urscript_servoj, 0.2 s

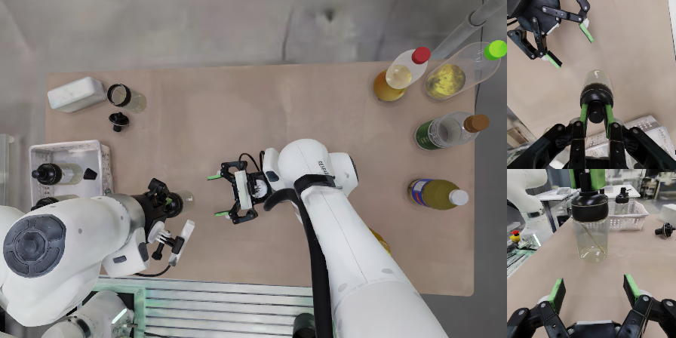R joints 14 15 8 -135 91 109 -147, 391 2 80, -19 95 -23, 98 20 1, 82. L joints -23 -12 -18 -124 -3 114 80, 376 83 197, 1 0 -100, -90 44 -1, 22. Camera 449 -206 852, 1 14 -99, 0 -99 -14
servoj([0.2530, 0.2541, 0.1395, -2.3484, 1.5931, 1.9109, -2.5606]) # right
rq_move(0) # right
servoj([-0.3937, -0.2138, -0.3101, -2.1703, -0.0444, 1.9953, 1.3972]) # left
rq_move(186) # left

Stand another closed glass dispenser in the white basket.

servoj([0.2560, 0.2515, 0.1397, -2.3505, 1.5886, 1.9145, -2.5560]) # right
servoj([-0.3795, -0.2783, -0.2883, -2.1922, -0.0678, 1.9486, 1.3496]) # left
rq_move(255) # left
